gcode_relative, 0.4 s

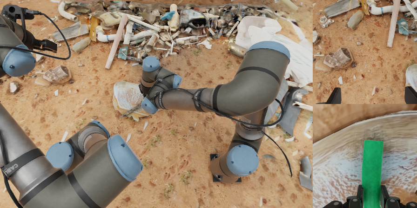R 374 38 49, -5 6 -100, -77 -64 0, 27. L 373 438 438, 50 2 -87, 0 -100 -3, 88. Camera -155 -4 989, 47 -1 -88, 1 -100 2

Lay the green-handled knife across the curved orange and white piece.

T1 G91 G1 X-0.2 Y0.0 Z-0.3 A0.0 B0.0 C0.0 S47.9
